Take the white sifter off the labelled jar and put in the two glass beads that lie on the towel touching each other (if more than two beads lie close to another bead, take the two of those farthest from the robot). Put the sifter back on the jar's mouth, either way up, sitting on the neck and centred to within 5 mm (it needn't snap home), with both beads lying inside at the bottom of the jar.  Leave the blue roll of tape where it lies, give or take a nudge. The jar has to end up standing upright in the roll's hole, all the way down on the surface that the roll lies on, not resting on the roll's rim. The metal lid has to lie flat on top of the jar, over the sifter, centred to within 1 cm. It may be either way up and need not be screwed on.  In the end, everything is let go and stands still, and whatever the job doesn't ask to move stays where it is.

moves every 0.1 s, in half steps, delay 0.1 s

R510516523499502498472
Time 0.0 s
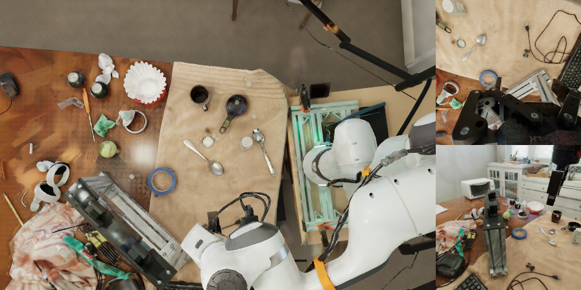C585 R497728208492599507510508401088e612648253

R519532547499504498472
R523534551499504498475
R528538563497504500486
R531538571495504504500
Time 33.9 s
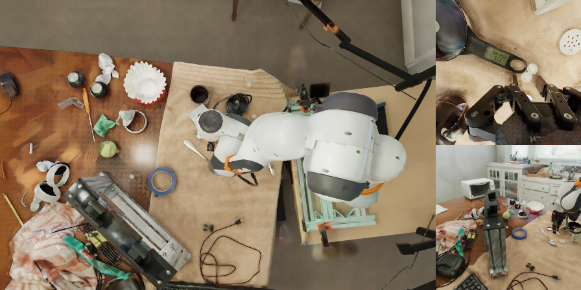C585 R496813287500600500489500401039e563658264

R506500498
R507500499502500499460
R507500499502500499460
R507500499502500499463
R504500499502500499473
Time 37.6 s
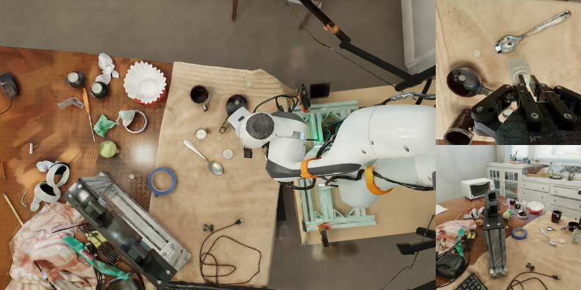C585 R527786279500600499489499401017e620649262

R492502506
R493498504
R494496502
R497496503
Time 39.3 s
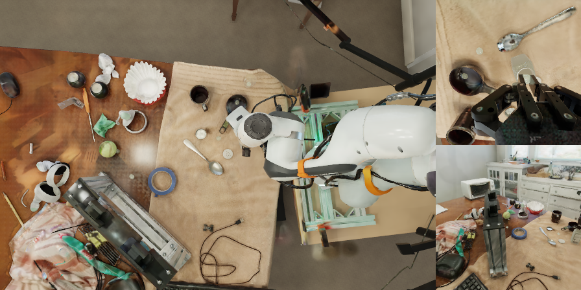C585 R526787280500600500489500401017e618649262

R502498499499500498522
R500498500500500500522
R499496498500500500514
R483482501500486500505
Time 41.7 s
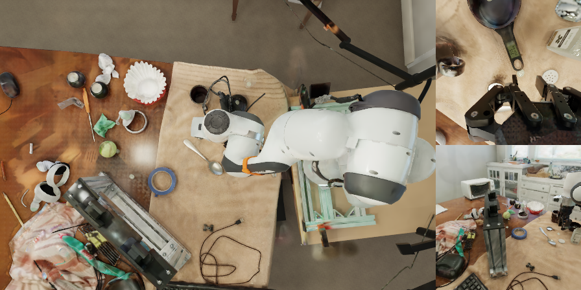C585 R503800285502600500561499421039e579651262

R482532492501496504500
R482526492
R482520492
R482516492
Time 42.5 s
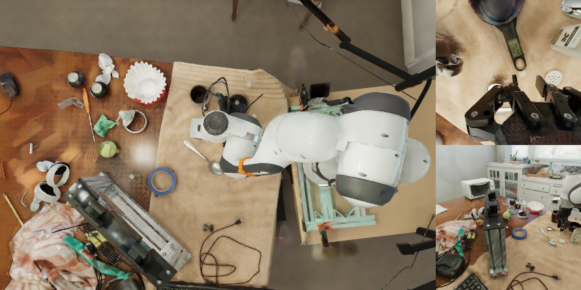C585 R501803285502600500562499421039e575652262

R493510495
R497506497
hold
hold
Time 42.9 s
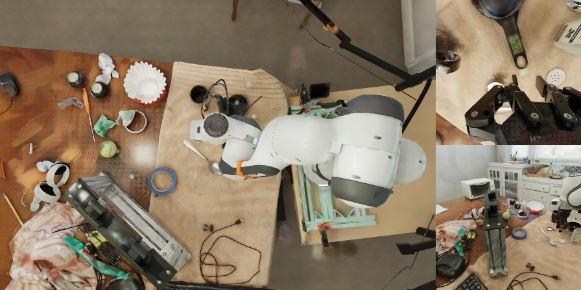C585 R500805284501600501562500422039e573653261

R498496501
R500496500
hold
hold
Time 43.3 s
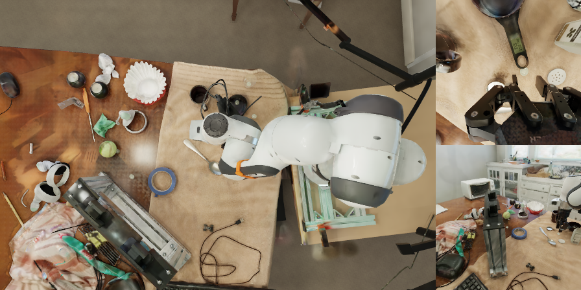C585 R500805284500600501562500422039e573653261

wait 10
R504510499500494500500
R506522500500490500500
R508530501500486500500
R507536502500486500500
R504532505500490500500
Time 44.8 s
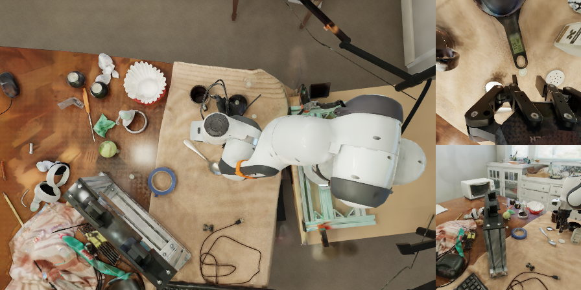C585 R501806283501600500566499425039e573653261

R501532507501490502500
R498532507501490502500
R497534508503490500500
R498536507503490500500
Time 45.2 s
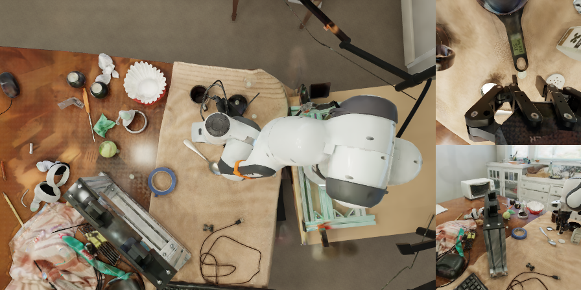C585 R502808283501600499569499428039e570654261

R495534507503490500500
R495528507501494502500
R494522508
R494518508
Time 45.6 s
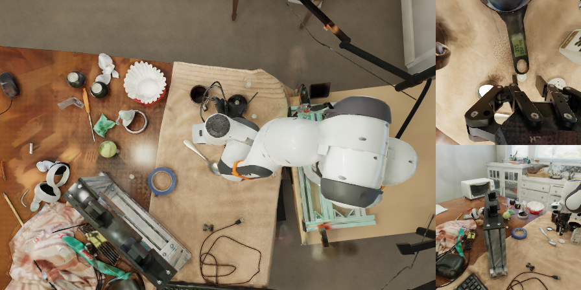C585 R502811283501600499572499431039e568655261

R492514509
R492514506
R494514505
R494512505
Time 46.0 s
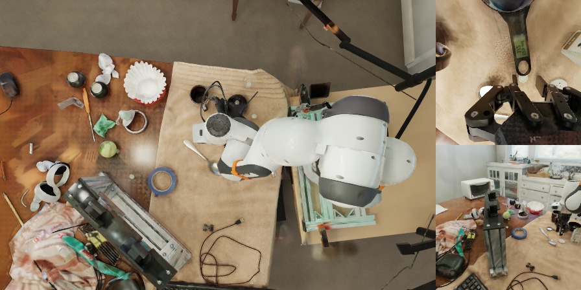C585 R502812283500600499572499431039e567655261

R495508504
R496502501
hold
R499496498
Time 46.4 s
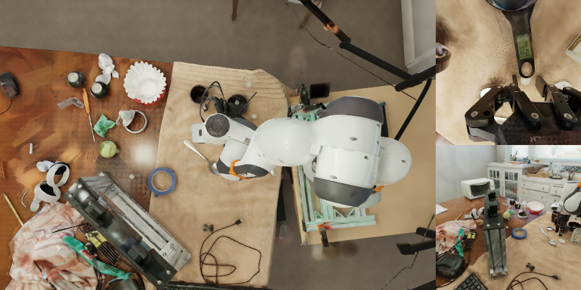C585 R501813284500600500573500431039e565656261

R502496499
R502496499
R502496499
R502496499
R502496499
R502496499
R502496499
R502496499
R502496499
R502496499
R502498499
R504498499
R504498499
R504500499
R504500499
R504500499502500499460
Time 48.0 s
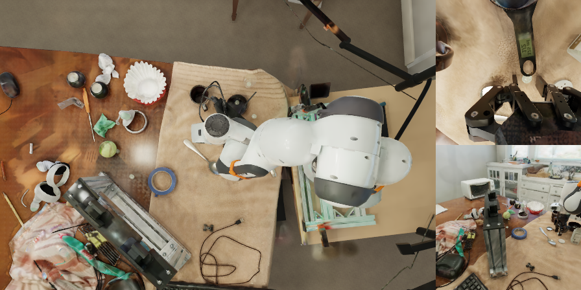C585 R501813284500600500573500431039e566656261

R504500499502500499460
R504500499502500499463
R504500499502500499473
R504500499502500499483
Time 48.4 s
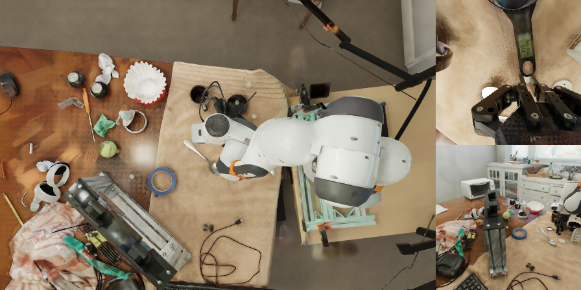C585 R501813284500600500573500431016e566656261

R503500500502500499484
R502470499500500500484
R500438497
R500398497
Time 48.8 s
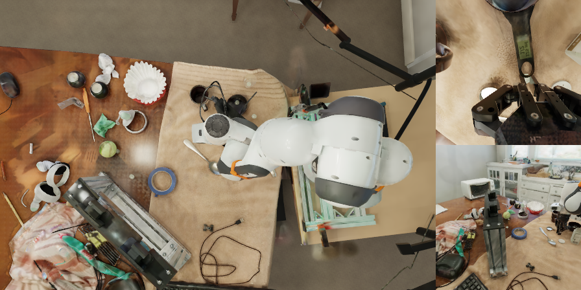C585 R501812284501600500573500431015e568655261

R502370496
R519356492498510501490
R536354487497518503490
R565374481498530504490
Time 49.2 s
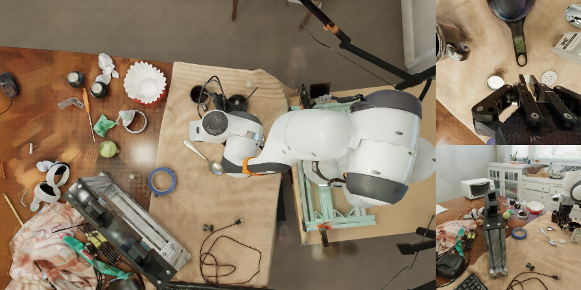C585 R502795285502600501571499430015e583650263

R587396478498538504490
R601428480498544504490
R599452481501544504490
R576470488501534504490
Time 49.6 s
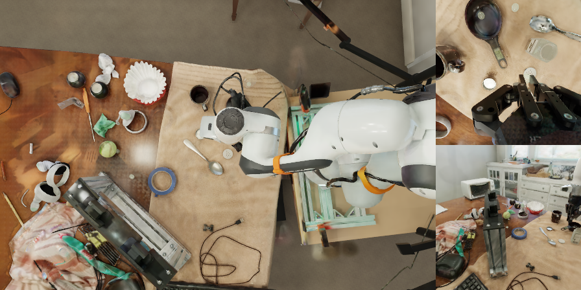C585 R513781282502600499557498418015e607648265

R560492491503528503490
R549506495503524503490
R540516500504522502490
R531518502504518502490
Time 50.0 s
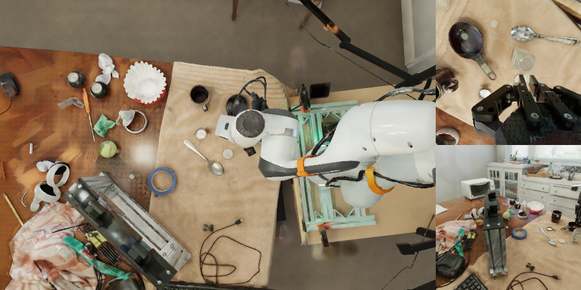C585 R523780279501600499544498410015e620650264

R515518505503512503490
R502516509504508505490
R493518511504506505490
R491518511504504505490
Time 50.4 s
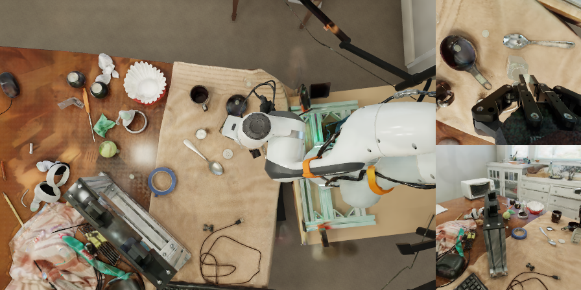C585 R527783278503600498539497408015e623650263

R489520512504504505490
R489524515504502505490
R487520516504502505490
R486516517
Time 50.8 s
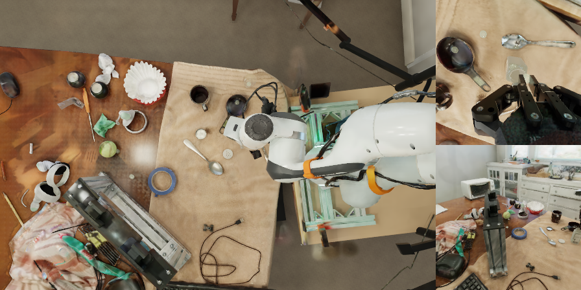C585 R528785277502600498538498407015e623650263

R486510517
R484508519
R483506517
R483506517
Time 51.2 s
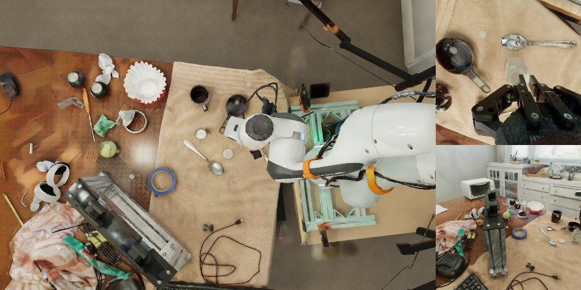C585 R528786277501600498537498407015e622650263

R487506516
R491506511
R492502506
R495500504
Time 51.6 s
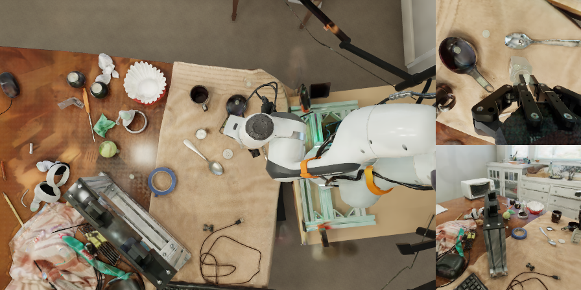C585 R527787279500600499536499407015e620649263

R494496502
R497496503
R498496501
hold
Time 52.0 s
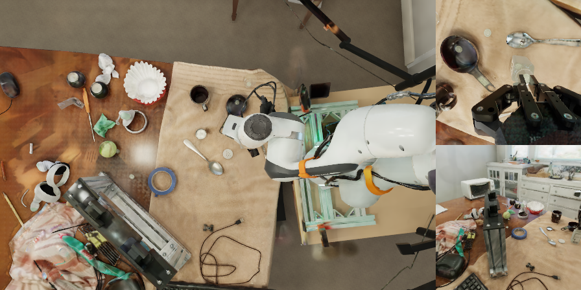C585 R526787279500600500537500407015e618649262

hold
hold
hold
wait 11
R500498500500500500540
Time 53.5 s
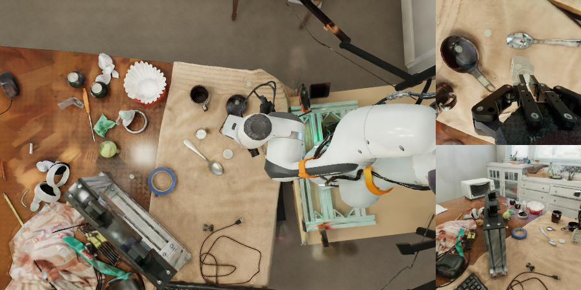C585 R527787279500600500537500407015e618649262

R500498500500500500540
R499498498500500500540
R499498498500500500531
R485478489500504500521
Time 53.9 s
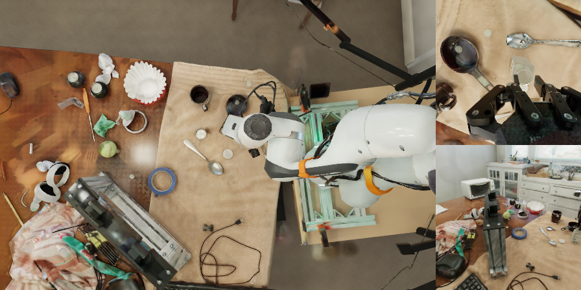C585 R527787279500600500537500407039e619649262

R472460479500506500512
R448470463500512500500
R429490445498516501500
R428512438499518498500
